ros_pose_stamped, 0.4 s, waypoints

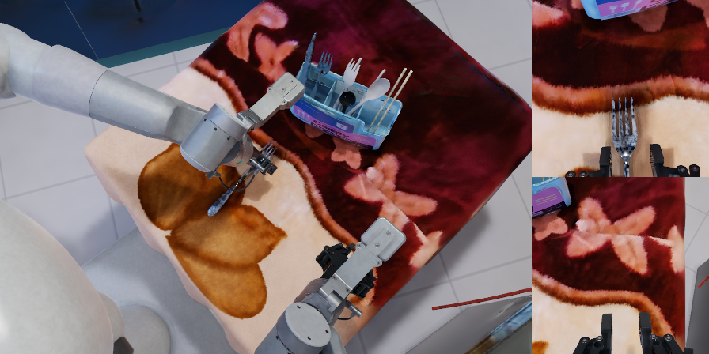R 408 -166 171, 66 14 -74, 21 -98 0, 22. L 410 88 60, 33 5 -94, 18 -98 1, 32. Camera 218 -186 1020, 18 23 -96, 79 -61 0
right_pose: {position: {x: 0.4079, y: -0.1664, z: 0.1708}, orientation: {x: -0.928, y: -0.098, z: -0.357, w: 0.039}}
right_gripper: {position: 0.0218}
left_pose: {position: {x: 0.4103, y: 0.0876, z: 0.0599}, orientation: {x: -0.981, y: -0.092, z: -0.168, w: 0.009}}
left_gripper: {position: 0.0321}

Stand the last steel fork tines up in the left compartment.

right_pose: {position: {x: 0.4079, y: -0.1666, z: 0.1707}, orientation: {x: -0.928, y: -0.099, z: -0.357, w: 0.039}}
right_gripper: {position: 0.0219}
left_pose: {position: {x: 0.4311, y: 0.0966, z: 0.0155}, orientation: {x: -0.981, y: -0.087, z: -0.174, w: 0.016}}
left_gripper: {position: 0.0327}
